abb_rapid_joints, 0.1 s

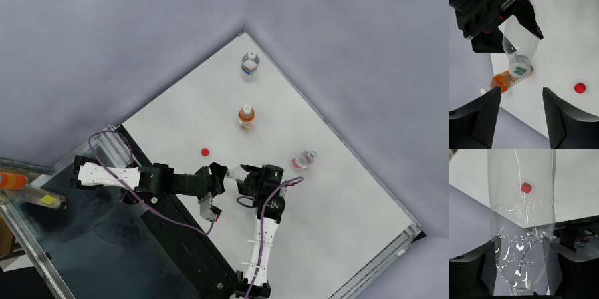R joints 39 123 127 -72 -17 95, 336 62 210, 11 45 -88, -78 -51 -36, 52. L joints -46 71 81 -53 -7 60, 267 105 289, 59 -43 -68, -74 5 -67, 52. Camera 223 27 1247, 11 14 -98, 77 -63 0
T_ROB_R: MoveAbsJ [39.2,122.8,127.3,-72.2,-17.0,94.6], vmax, fine, tool0;
T_ROB_R: g_MoveTo 51.5;
T_ROB_L: MoveAbsJ [-45.7,71.3,81.3,-53.1,-6.8,60.2], vmax, fine, tool0;
T_ROB_L: g_MoveTo 52.0;

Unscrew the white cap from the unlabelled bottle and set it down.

T_ROB_R: g_MoveTo 10.5;
T_ROB_L: MoveAbsJ [-45.3,76.0,81.0,-49.9,-7.5,60.0], vmax, fine, tool0;
T_ROB_L: g_MoveTo 51.2;
